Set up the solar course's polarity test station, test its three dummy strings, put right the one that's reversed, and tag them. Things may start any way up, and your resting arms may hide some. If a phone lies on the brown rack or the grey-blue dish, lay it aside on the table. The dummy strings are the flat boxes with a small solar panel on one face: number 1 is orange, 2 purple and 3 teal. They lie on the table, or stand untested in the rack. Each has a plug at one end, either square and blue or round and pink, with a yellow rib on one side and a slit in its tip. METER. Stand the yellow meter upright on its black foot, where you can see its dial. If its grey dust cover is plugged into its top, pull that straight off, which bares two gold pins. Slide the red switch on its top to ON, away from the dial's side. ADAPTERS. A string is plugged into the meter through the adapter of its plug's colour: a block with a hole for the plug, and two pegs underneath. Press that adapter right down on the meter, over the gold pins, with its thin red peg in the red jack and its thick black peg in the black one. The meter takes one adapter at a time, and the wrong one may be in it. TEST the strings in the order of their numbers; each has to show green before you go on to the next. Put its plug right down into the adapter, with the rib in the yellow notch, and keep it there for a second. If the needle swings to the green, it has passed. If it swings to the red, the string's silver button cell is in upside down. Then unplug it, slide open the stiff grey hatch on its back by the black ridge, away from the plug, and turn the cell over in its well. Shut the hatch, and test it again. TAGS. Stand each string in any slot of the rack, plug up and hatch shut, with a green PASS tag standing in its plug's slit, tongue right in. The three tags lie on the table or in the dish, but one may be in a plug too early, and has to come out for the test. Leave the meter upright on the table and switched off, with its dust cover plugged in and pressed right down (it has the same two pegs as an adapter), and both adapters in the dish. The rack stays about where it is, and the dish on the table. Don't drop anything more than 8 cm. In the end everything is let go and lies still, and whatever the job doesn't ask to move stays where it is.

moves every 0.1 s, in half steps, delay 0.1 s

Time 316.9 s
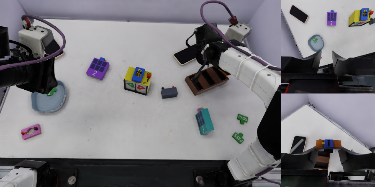C563 R588642361579543543553484417072 L435621322513580558595507469042

R526540522531522497490
R517532511521514495490
R514510507519510494490
R514494507517510494490
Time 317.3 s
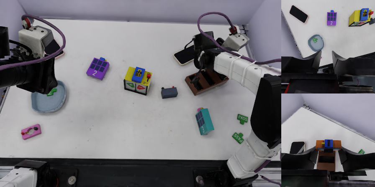C563 R591651363582540540547492412072 L435621322513580558595507469042

R514484509517510494490
R514482509517510494490
R514482509515508495490
R514482509515508495490
